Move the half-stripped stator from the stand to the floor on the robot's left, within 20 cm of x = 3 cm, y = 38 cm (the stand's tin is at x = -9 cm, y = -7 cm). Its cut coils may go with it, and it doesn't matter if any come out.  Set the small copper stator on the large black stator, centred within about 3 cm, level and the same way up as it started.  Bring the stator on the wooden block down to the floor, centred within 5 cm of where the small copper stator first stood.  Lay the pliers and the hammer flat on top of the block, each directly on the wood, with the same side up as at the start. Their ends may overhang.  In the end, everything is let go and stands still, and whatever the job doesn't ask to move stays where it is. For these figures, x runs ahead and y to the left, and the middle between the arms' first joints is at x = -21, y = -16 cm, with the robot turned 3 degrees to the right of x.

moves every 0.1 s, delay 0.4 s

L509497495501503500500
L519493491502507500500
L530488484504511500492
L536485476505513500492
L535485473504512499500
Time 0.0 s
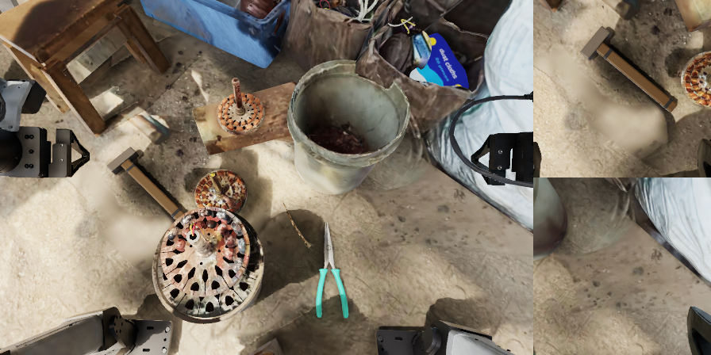C565 R591599304503588548600498498098 L414602310502590543600500496098

L534488471503513499494
L534490472502513499494
L534491472502513499500
L533489471503513498494
L532488470503514497494
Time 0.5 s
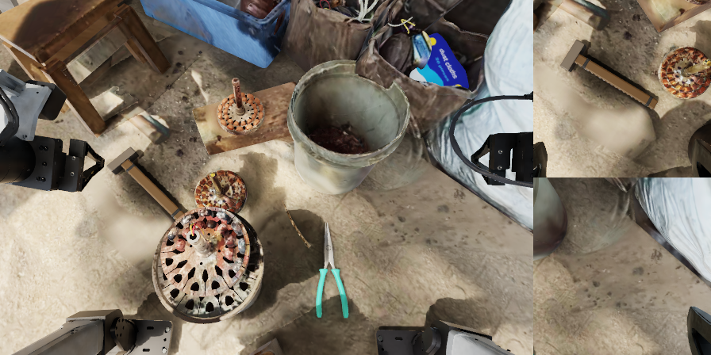C565 R591599304503588548600498498098 L426597305509587549598501480089

L527489473503512497500
L528488473504513497494
L529486472504514496494
L524487475504512496500
L522485475504512496495
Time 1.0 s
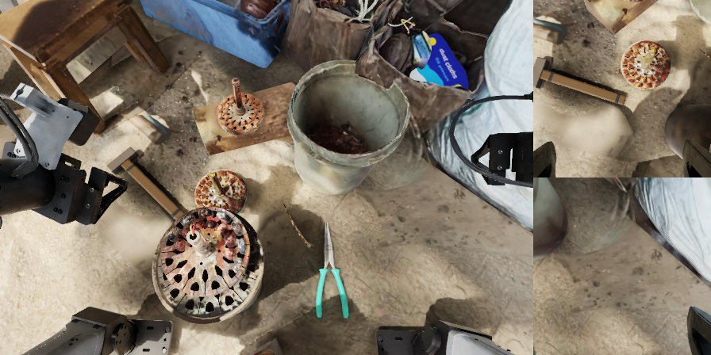C565 R591599304503588548600498498098 L441593296522584550591501458080

L524484472504513495495
L521485476504511496500
L519484474504512495494
L517484475503511495494
L515485477503510495500
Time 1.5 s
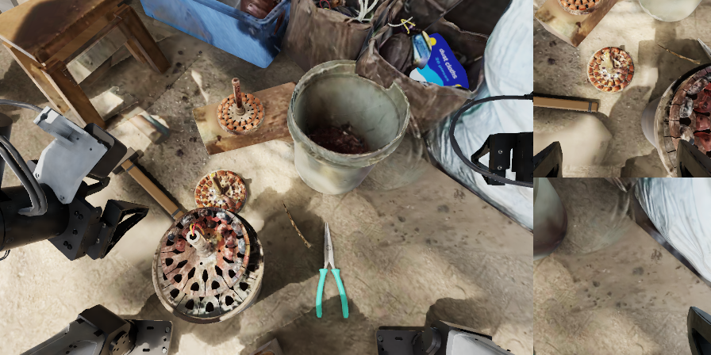C565 R591599304503588548600498498098 L454589286535581547579500439071

L512486480502509496495
L509489483502507496500
L508490485502507497500
L506492488502505497500
L505492491502504497500
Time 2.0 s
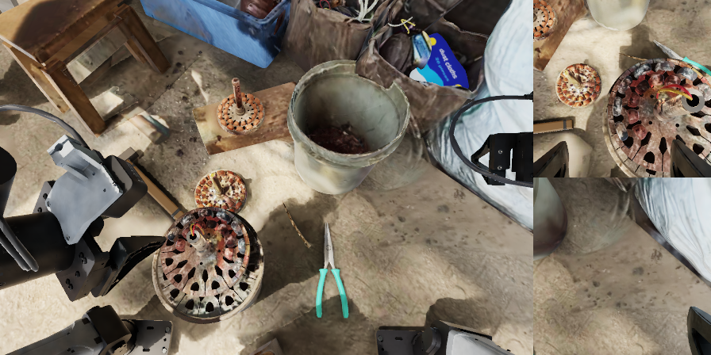C565 R591599304503588548600498498098 L464584276549577541565499424063

L504492493502503497500
L505491493502504497500
L505491493502504497500
L504491495502503497500
L504494497502503498495
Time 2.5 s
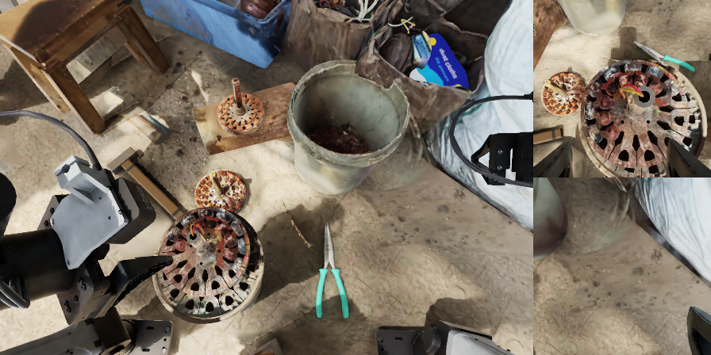C565 R591599304503588548600498498098 L468583271554576537557499418059

L505495497503503498495
L505495498503502498500
L504495499502501498500
L502495502
L501496502
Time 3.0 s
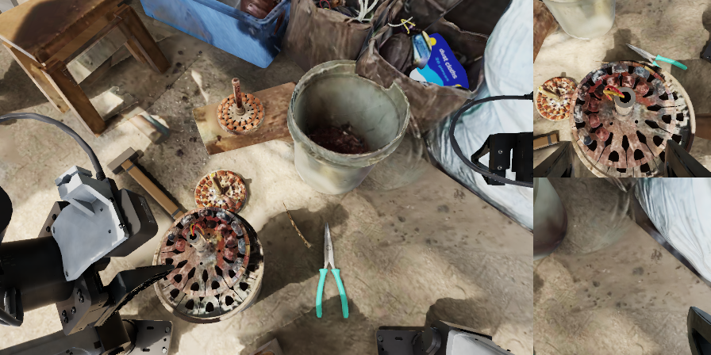C565 R591599304503588548600498498098 L469582268557575534552499415056

L501496502
L501495501
L501496501
L501495501
L501496501
L501495501
L501495501
L501495502
L501495501
L501495501
L501495501
L501495501
L501495501
L501495501
L501495501
L501495501
L501495501
L501496501
L501497501
L501498500
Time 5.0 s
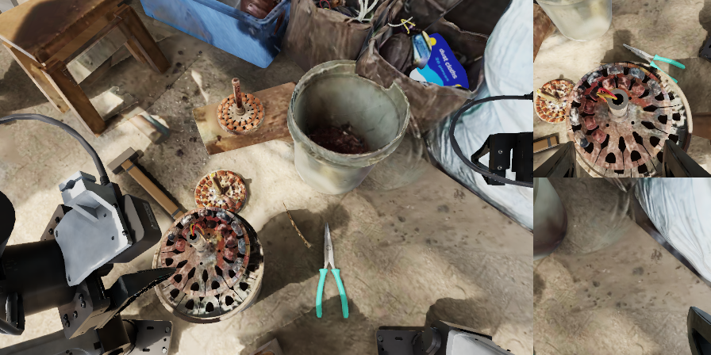C565 R591599304503588548600498498098 L470582267557575534551500414055

hold
hold
L504506503500500501500
L509514506498500503500
L514525509497501506500
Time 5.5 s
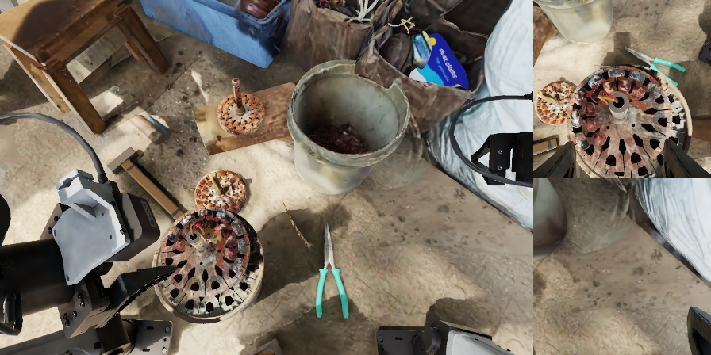C565 R591599304503588548600498498098 L470581268558574535551500414055

L518533512495501508500
L519532512495501508500
L519529512496501507500
L516524511497501505500
L512519508498501504500
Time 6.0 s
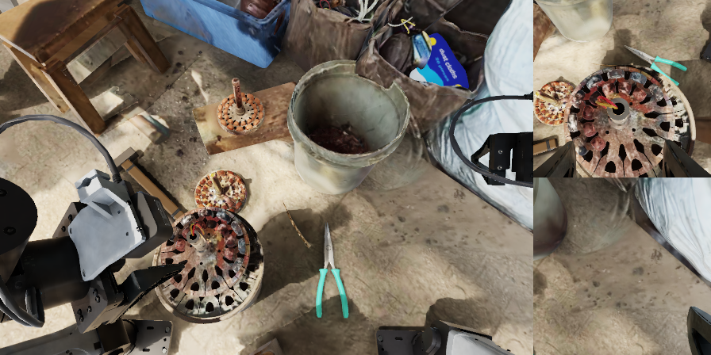C565 R591599304503588548600498498098 L472584269556576534551500414055

L508514506498501503500
L507513505498501503500
L504512503498501502460
L501509502499501502460
L500507501499501502464
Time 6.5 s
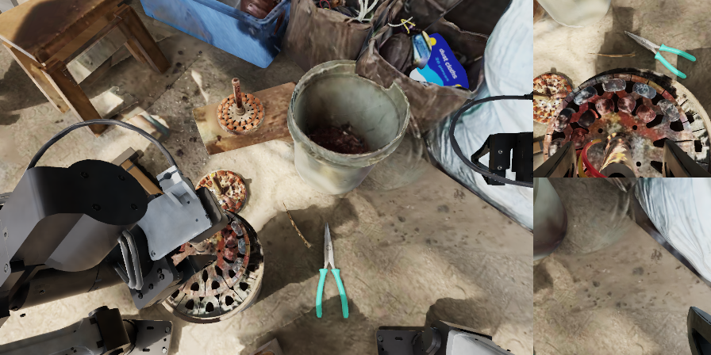C565 R591599304503588548600498498098 L479594273549582530551501414055

L499506501499501502484
L499506500499501502486
L499506500499501502486
L499506501499501502486
L501498502501501498490
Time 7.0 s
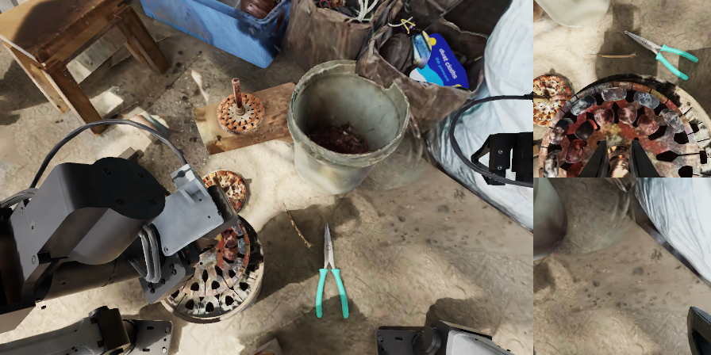C565 R591599304503588548600498498098 L481596274548582529551501414015

L504490503503501495490
L506482504505501491490
L508475506507501488490
L508475506507501488490
L508475506507501488490
L508475506507501488490
L508475506507501488490
L508476506507500488490
L508476506507500489490
L509476505507500489490
L509476505507500489490
L509476506507500489490
L509476506507500489490
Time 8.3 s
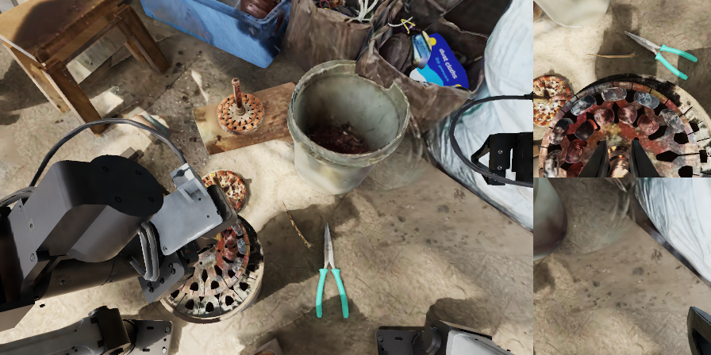C565 R591599304503588548600498498098 L480596274549582529550500414015

L509476506507500489490
L509476506507500489490
L509476506507500489490
L510476506507500489490
L510478506506500489490
L511480507506500490490
L512482507505500491490
L513483507505500491490
L513483507505500492490
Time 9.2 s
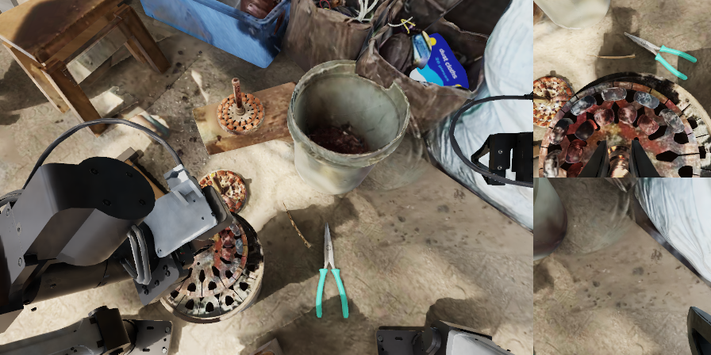C565 R591599304503588548600498498098 L480595274550581530550501413015

L513483507505500492490
L513483507505500492490
L513483507505500492490
L512477507504499493490
L511471508503498494490
L500470516502493495490
L488477523500487497490
L474490528498482500490
L467498529497481502490
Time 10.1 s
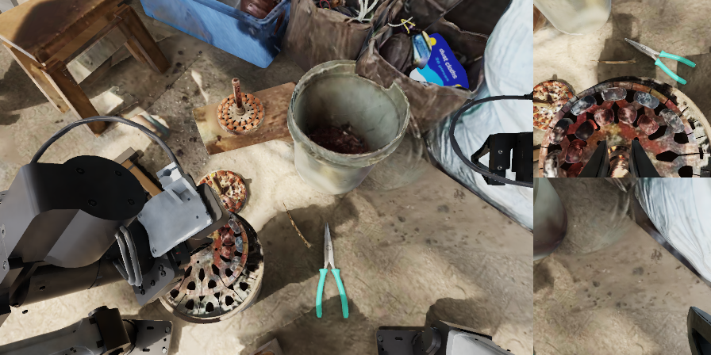C565 R591599304503588548600498498098 L480592274553579531550501414015

L469501526496483503490
L469501526497485501490
L470500526498486500490
L471502527499487500490
L471505525500488499490
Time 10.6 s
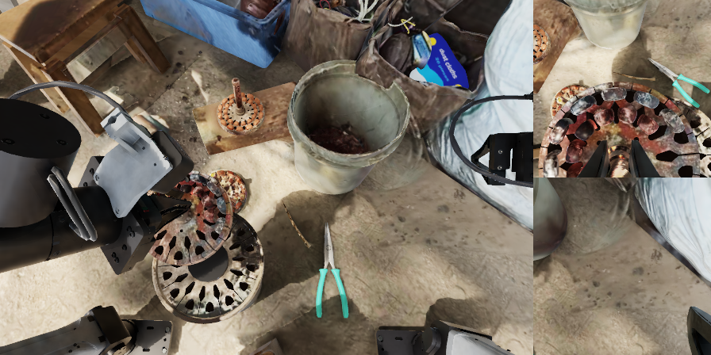C565 R591599304503588548600498498098 L472583284549576543566500425015

L471507523500489499490
L471511523499490498490
L483509516500495498490
L485512517501495498490
L484514519502495497490
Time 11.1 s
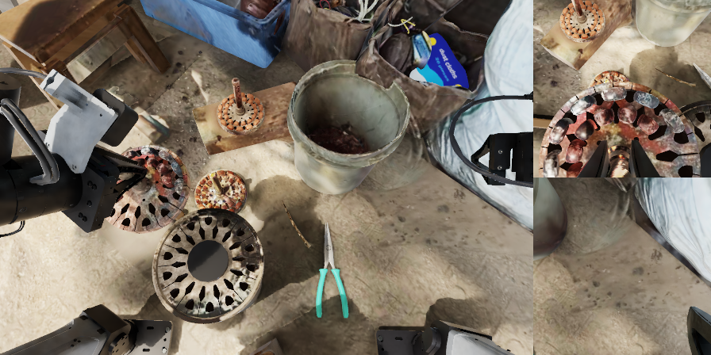C565 R591599304503588548600498498098 L456583295536577553583500444015

L478518522502492496490
L482514520502493498490
L483516519502494498490
L483519519502494497490
L478525520502492497490
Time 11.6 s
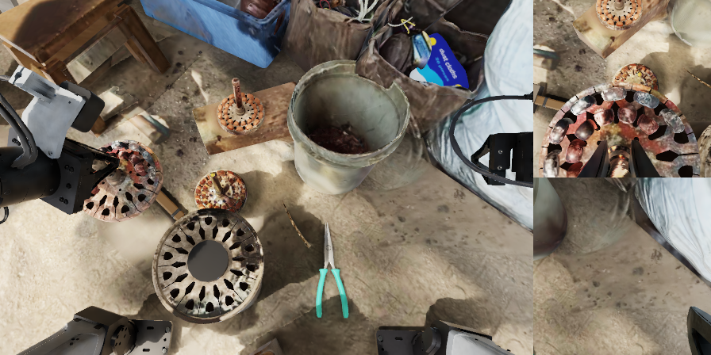C565 R591599304503588548600498498098 L444588300526579556591500458015

L481521517502494498490
L483522515502494498490
L483522514503494498490
L479527514503493498490
L483522512502495498490
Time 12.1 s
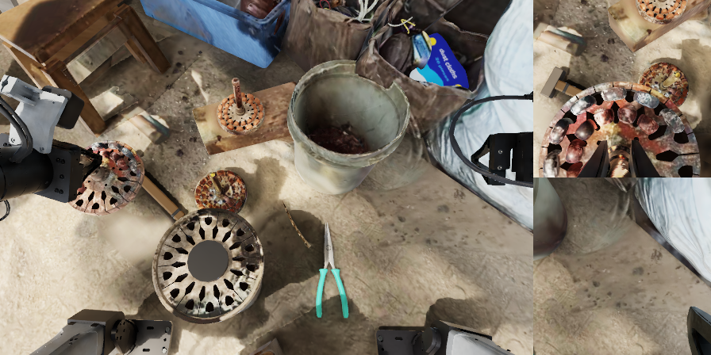C565 R591599304503588548600498498098 L432597306517580557596500472015

L484524511502495498490
L483525510502495498490
L479530511502493498490
L483525508501495498490
L484526507502495498490
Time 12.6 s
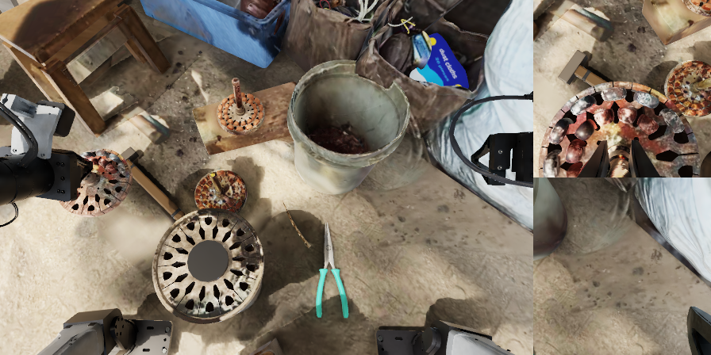C565 R591599304503588548600498498098 L422608308508582557599501485015

L483527507502495498490
L479532507502493498490
L484526505502495498490
L484527504502495498490
L482529504502495498490
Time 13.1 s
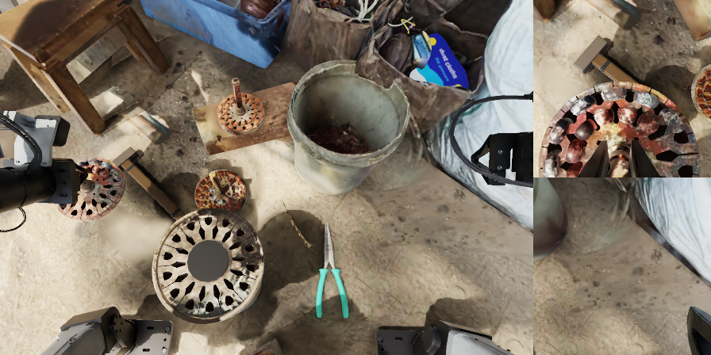C565 R591599304503588548600498498098 L413619310502583556600501496015

L478533504502493498490
L483528503501495498490
L484530503500495497490
L483533504500495497490
L478539503500493497490
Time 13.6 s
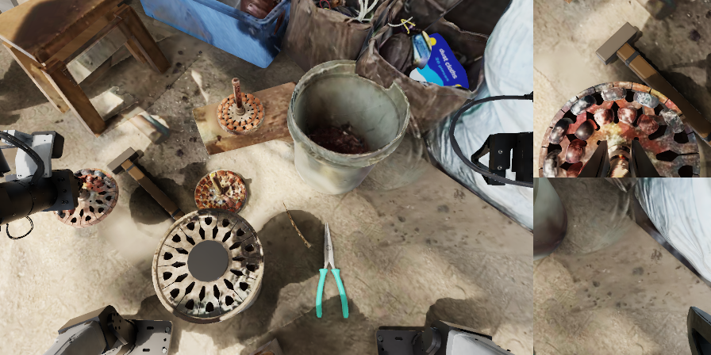C565 R591599304503588548600498498098 L403631310495583555600501508015

L484534502500495497490
L485534501500494497490
L484534501501493498490
L484532501501493498490
L483534500501491498490
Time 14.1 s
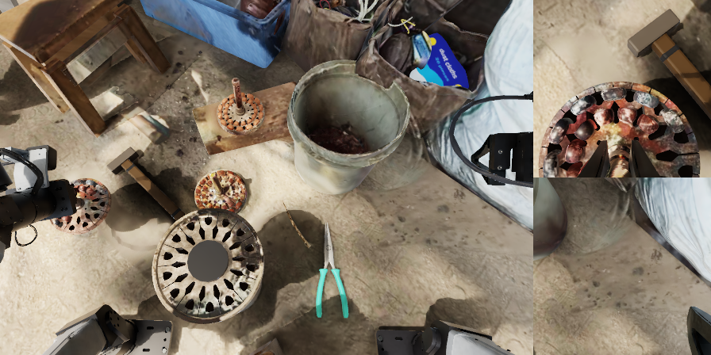C565 R591599304503588548600498498098 L394642309488584554598501520015

L483534499501490498490
L487531500502491498490
L491527499502492498490
L496521500502495498490
L499517501502497498490
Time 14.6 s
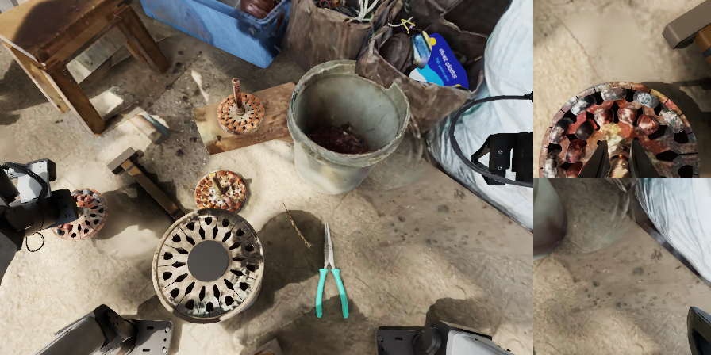C565 R591599304503588548600498498098 L387654308483584551596502529015

L501516501501498498490
L502516499500498497490
L503518498500499497490
L504520497499499497490
L507521493497499496490
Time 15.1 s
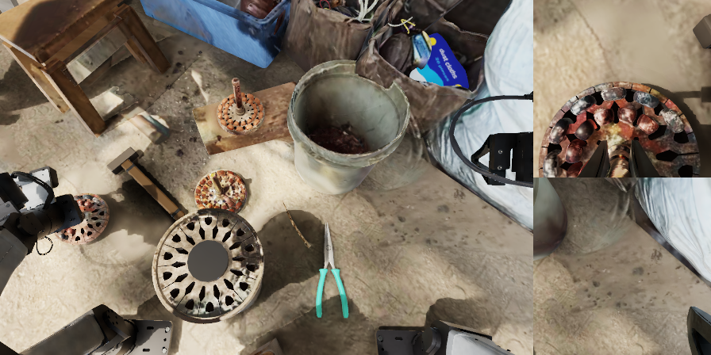C565 R591599304503588548600498498098 L383661308479583551593502536015

L509520488495499495490
L511520485493499494490
L512520483492499493490
L513521480491499492490
L515522478490499492490
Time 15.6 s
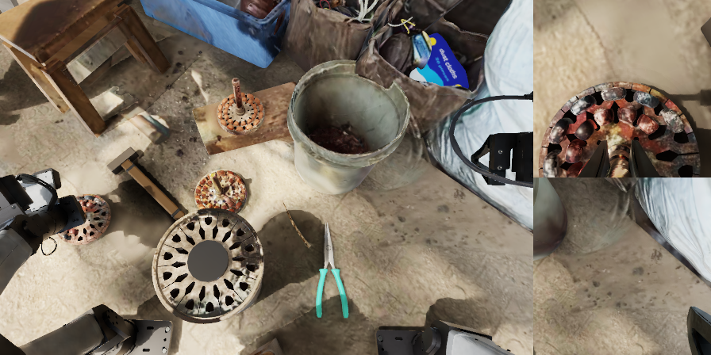C565 R591599304503588548600498498098 L383664308478583551593502537015

L516524476489499491490
L517525474487499491490
L518527471486499490490
L520528469485499490490
L520528469485499490490
L519528469485499490490
L519528469485499490490
L519528469485499490490
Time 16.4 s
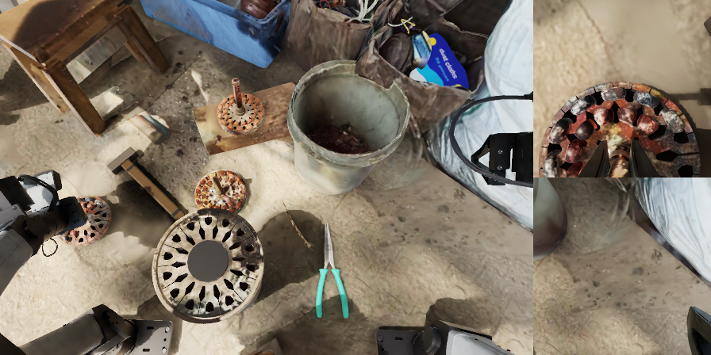C565 R591599304503588548600498498098 L383664308478584550593502537015

L520528469485499490490
L520528469485499490490
L519528469485499490490
L519528470485499490490
L519528470485499490490
L520530472486500490490
L520532474487501489490
L520532474487501490490
L520531474487501489490
L520531474487501489490
L520531474487501490490
L519528475487501491540
L517525477488500492540
L518526475488500491530
L522533469484500489500
L527530459481501487500
L531524452480501486500
L535506446479507487500
L538496442476513488500
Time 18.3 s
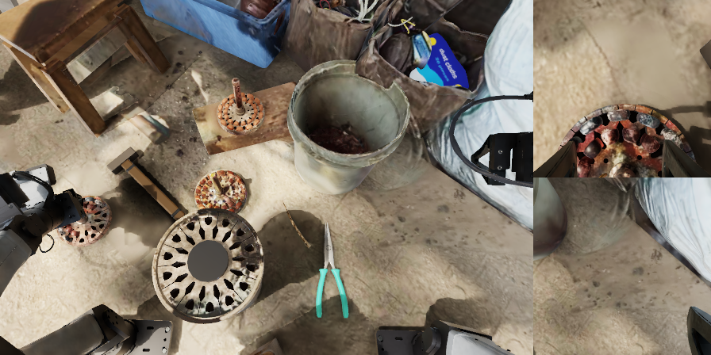C565 R591599304503588548600498498098 L381660311475579556593503538054

L548499450473520487500
L559509459471525485500
L556535461470520481500
L549551459470513480500
L539558457471507481500
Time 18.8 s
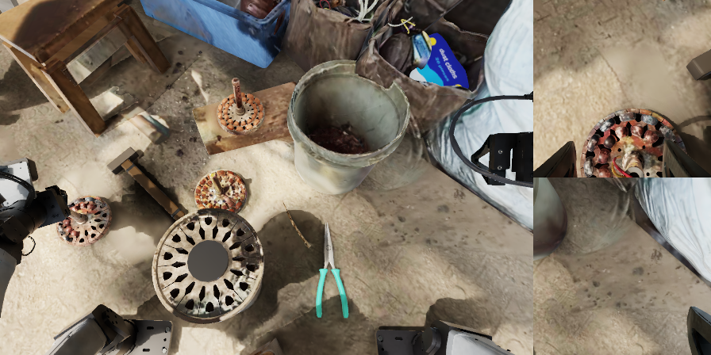C565 R591599304503588548600498498098 L381644309471574561594509533055

L534555460473504482500
L546548469475510483500
L558544476475516484500
L554543475476514484500
L546542472476512485500
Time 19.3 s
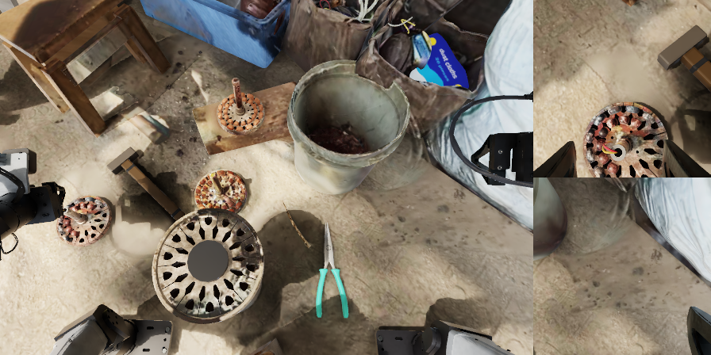C565 R591599304503588548600498498098 L387636308479577561598512518055

L548544472476512486500
L557545475476515487500
L550546473476512487500
L546545472475511488500
L546545473476511490500
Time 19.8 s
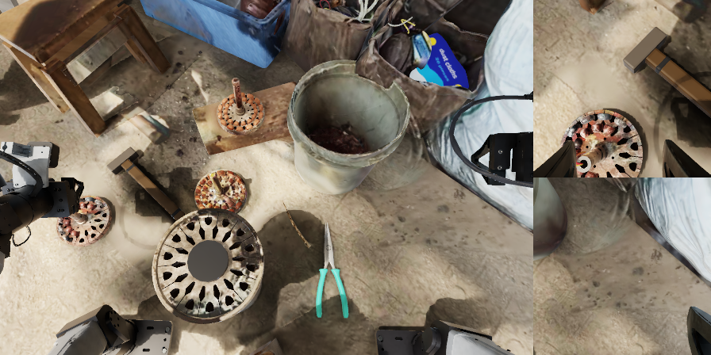C565 R591599304503588548600498498098 L397635311489577562599511504055

L556545476476514491500
L556547476477514492500
L552546475477512493500
L548546475477512495500
L547547474477512496500
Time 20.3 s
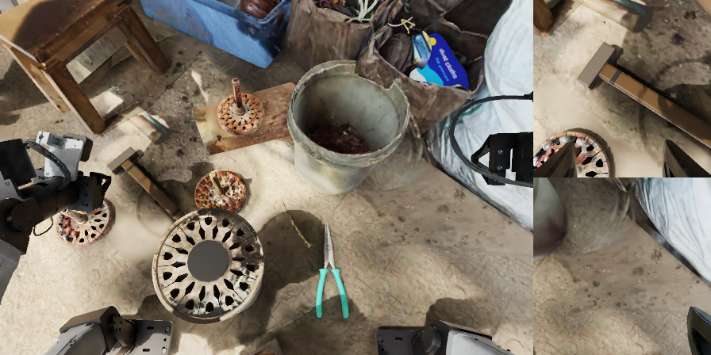C565 R591599304503588548600498498098 L413635316503577564598510484055

L531547471476507498500
L530545470477507499500
L532543470478509500500
L541543471478512501500
L527546470477508502500
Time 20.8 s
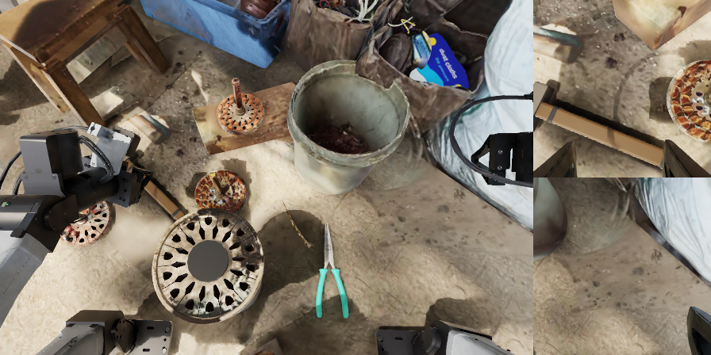C565 R591599304503588548600498498098 L434634320520575563593507463055

L522546470478507503500
L518546469478507504500
L520546468478509504500
L517547469478508505500
L512547469478507505500
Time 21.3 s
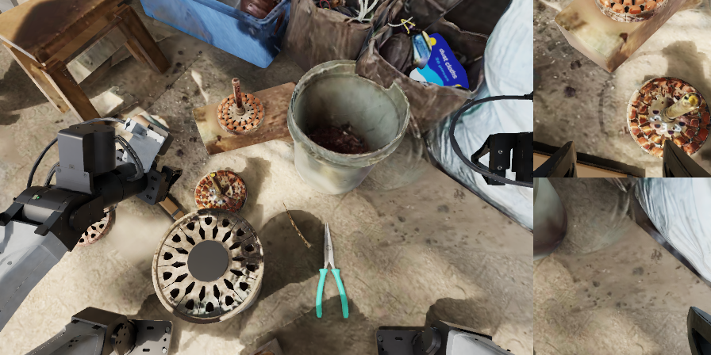C565 R591599304503588548600498498098 L449633321531572562587505450055

L510548469478507506500
L508549470478506506500
L506550470478506506500
L504551470478506506500
L503550470478506507500
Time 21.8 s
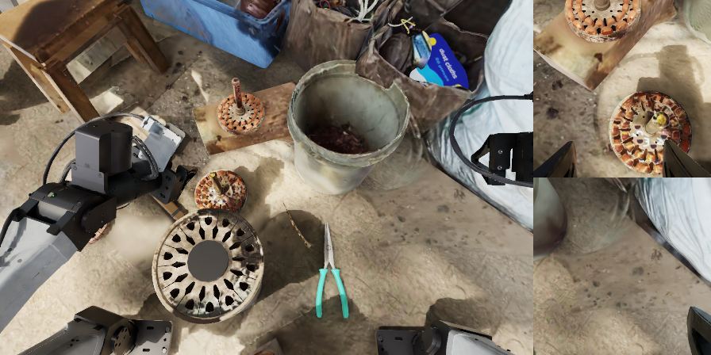C565 R591599304503588548600498498098 L458631321537570561582506443055

L504550471479507507500
L503551472479507507500
L500552471478505508500
L497553470477504508500
L496553469477504508500
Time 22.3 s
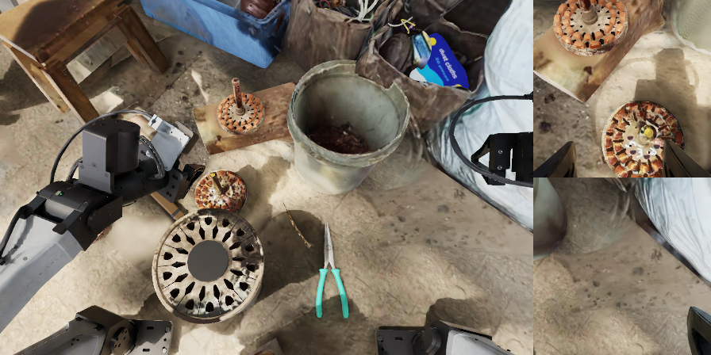C565 R591599304503588548600498498098 L462629322541567561579507439055

L495553469477503508500
L495554469476503508500
L494554469476503508500
L494554469476503508500
L494554469476503508500
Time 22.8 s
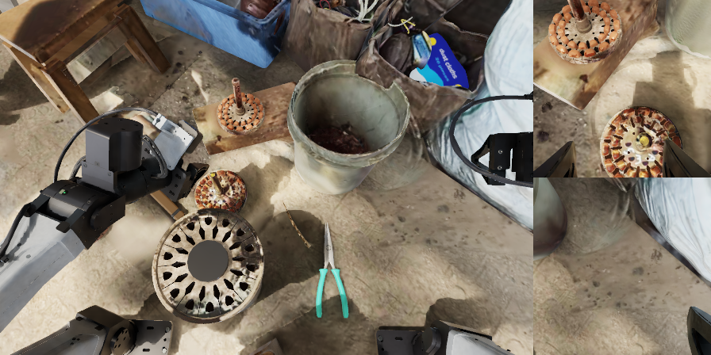C565 R591599304503588548600498498098 L463629322543566561577508437055

L494554469476502508500
L494554469476502508500
L494554469476502508500
L494554469476502508500
L494554469476502508500
L493551469477502508500
L492544469479501507500
L491535472483501506500
L492528475485501505500
L492528476486501505500
L492527476486500505500
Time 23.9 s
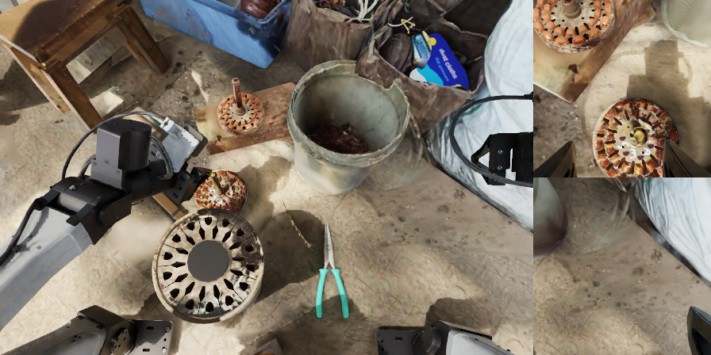C565 R591599304503588548600498498098 L464634321543571556576505435055

L492527477486500506500
L492527477486500506500
L491527477486500506500
L491527478487500506500
L491526478487500505500
L491526478487500505500
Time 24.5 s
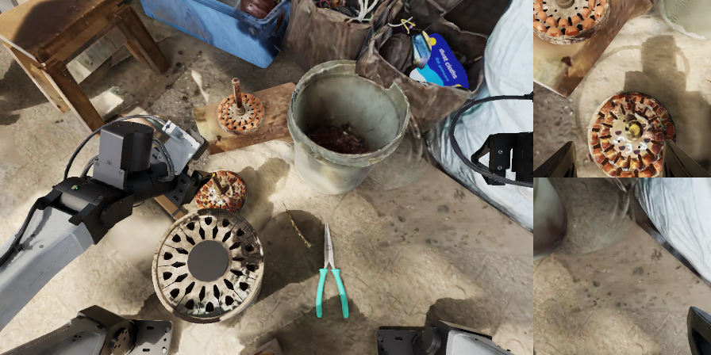C565 R591599304503588548600498498098 L464635320543572554576504435055

L493535479486500506500
L495543480485500506500
L498555482484500507500
L500560484484499507500
L501559486485498507500
L500555488486498507500
L497549490487497507500
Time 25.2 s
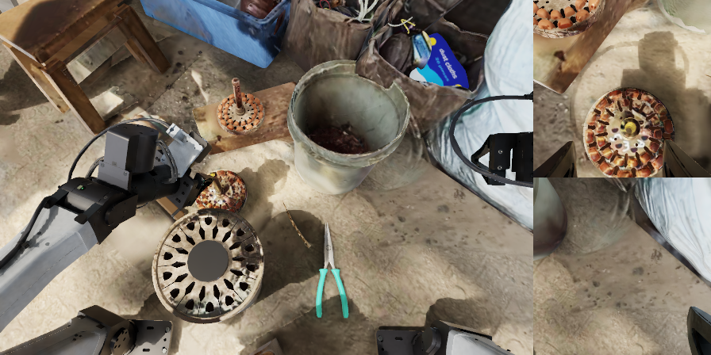C565 R591599304503588548600498498098 L465639319543574552575503434055

L496546490488497507500
L494542488489498507500
L493539485489498507500
L491534484489498506500
L491531483489498506500
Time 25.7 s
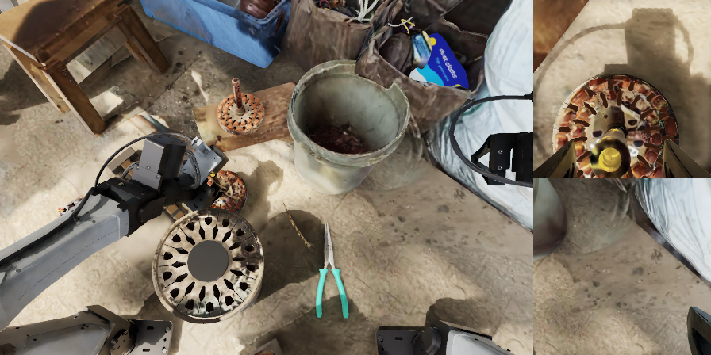C565 R591599304503588548600498498098 L469655320541580544574500433055

L489527482489498506460
L489524480489498506460
L488523479489498506464
L489522477488499505484
L490522477488499505485
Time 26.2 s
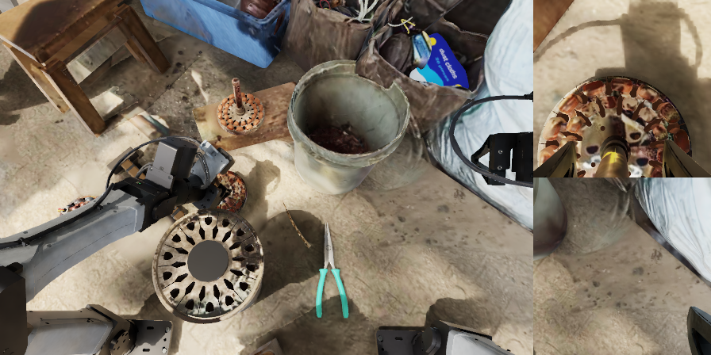C565 R591599304503588548600498498098 L471662322540581544574499433045

L490522477488499505485
L490522477488499505490
L493513483492499503490
L497504490495499501490
L501495496499500499490
L504487502503500497490
L504487502502500497490
L504487502502500497490
L504487502502500497490
L504487502502500497490
L504487502502500497490
L504487502502500497490
L504487502502500497490
L504488502502500497490
L504488502502500497490
L504488502503500498490
L504488503503501498490
L504488503503501498490
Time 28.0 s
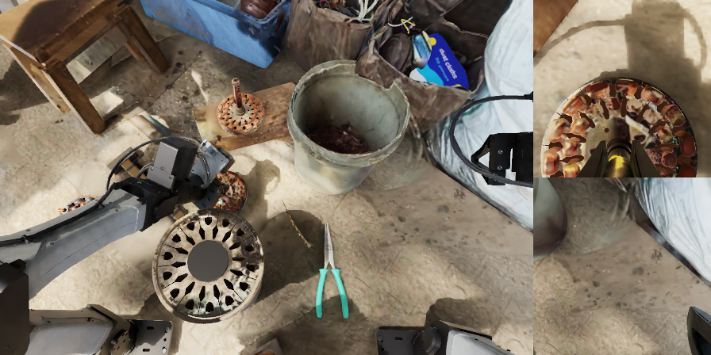C565 R591599304503588548600498498098 L470662323539581544575500434016

L504488504503501498490
L504488504503501498490
L504488504503501498490
L504488504503501498490
L504488504503501498490
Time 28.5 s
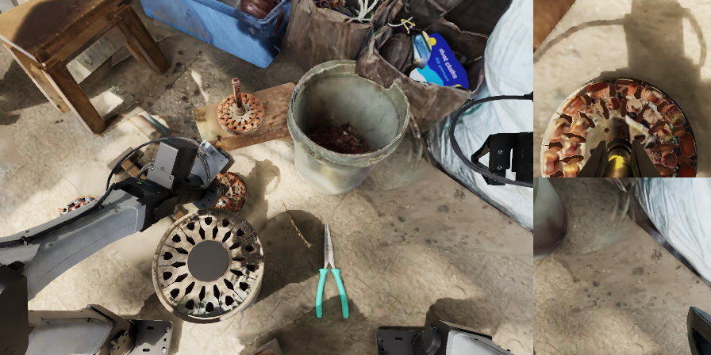C565 R591599304503588548600498498098 L470662322539581544576499435016

L504489504504501498490
L504489506504501498490
L504489507504501498490
L504489508505501498490
L504489508505501498490
L506476512506501497490
L508464516508502496490
L510442521510504495490
